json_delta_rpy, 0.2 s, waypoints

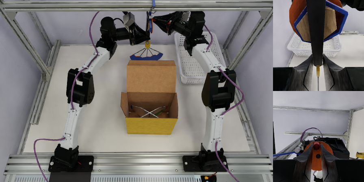R 575 -85 362, 64 77 4, 5 2 -100, 14. L 545 -47 290, 10 -99 9, -99 -11 -3, 18. Camera -167 1 954, 51 1 -86, 0 -100 -1

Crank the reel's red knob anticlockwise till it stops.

{"right": {"position": {"x": -21.4, "y": -11.4, "z": 18.4}, "rotation": {"roll": 0.8, "pitch": -0.7, "yaw": -3.1}, "grip": 0.00}, "left": {"position": {"x": 7.7, "y": -4.6, "z": -32.2}, "rotation": {"roll": 1.6, "pitch": 2.1, "yaw": -2.5}, "grip": 0.00}}
